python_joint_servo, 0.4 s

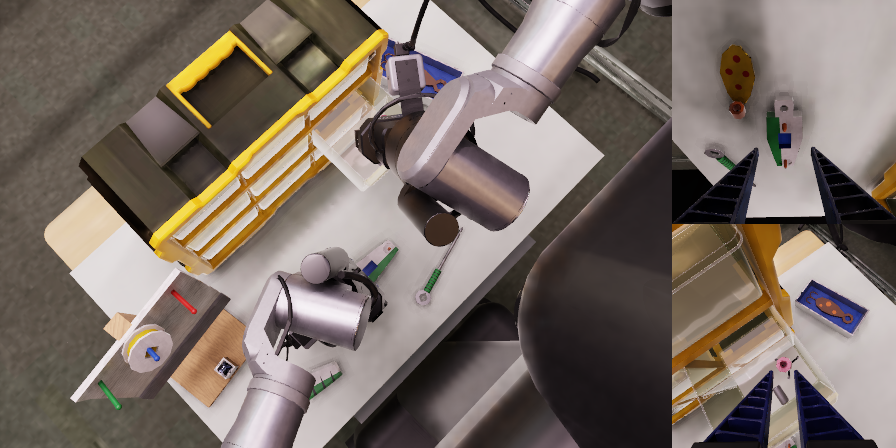R joints -69 -46 98 -120 -25 87 53, 341 -186 203, 53 -26 -81, -56 -82 -10, 24. L joints -31 21 -65 -81 39 54 -60, 224 -23 44, 0 -30 -95, 100 0 0, 55. Camera 178 82 1016, 14 -14 -98, -71 -71 0
right.servo_j([-1.201, -0.811, 1.709, -2.098, -0.431, 1.526, 0.922])
right.gripper.move(0.024)
left.servo_j([-0.535, 0.372, -1.127, -1.415, 0.681, 0.943, -1.041])
left.gripper.move(0.055)

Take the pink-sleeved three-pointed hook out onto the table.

right.servo_j([-1.193, -0.809, 1.717, -2.056, -0.419, 1.489, 0.910])
